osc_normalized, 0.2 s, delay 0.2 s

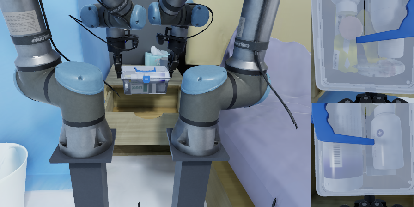R 416 -135 92, 0 15 -99, 100 5 0, 0. L 395 97 92, 11 -5 -99, -99 -7 -11, 0. Camera -564 15 376, 91 -8 -40, -7 -100 4

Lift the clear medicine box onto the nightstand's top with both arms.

[0.074, 0.008, 0.004, 0.000, 0.001, 0.034, 0.99, 0.047, 0.001, -0.001, -0.001, 0.006, 0.036, 1.00]
